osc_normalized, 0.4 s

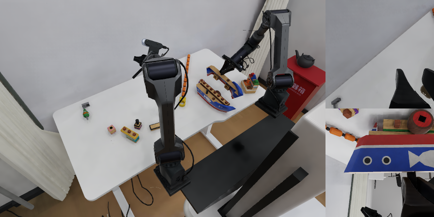R 301 -303 160, 6 84 -55, -100 3 -6, 12. L 441 105 321, 73 -32 -61, -58 -76 -29, 32. Camera -257 508 932, 53 -37 -77, -57 -82 0

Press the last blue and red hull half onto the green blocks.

[-0.033, 0.018, -0.063, 0.037, 0.051, 0.002, 1.00, 0.000, 0.000, 0.000, 0.000, 0.000, 0.000, 0.48]
